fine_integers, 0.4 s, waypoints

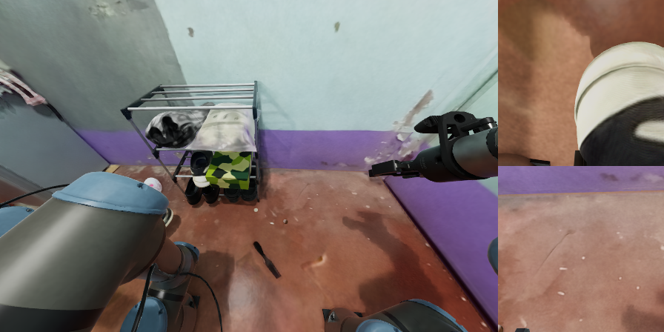R 371 -366 430, 51 0 -86, -1 -100 -1, 87. L 147 575 173, -9 -36 -93, 99 6 -12, 18. Camera 77 8 762, 69 8 -72, 7 -100 -4
37058,-36586,42989,-30281,231,-8210,8702,14707,57521,17344,19726,21442,-4948,1781

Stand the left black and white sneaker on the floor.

37059,-36585,42993,-30281,230,-8211,8705,14105,58116,9260,19833,21288,-5012,13
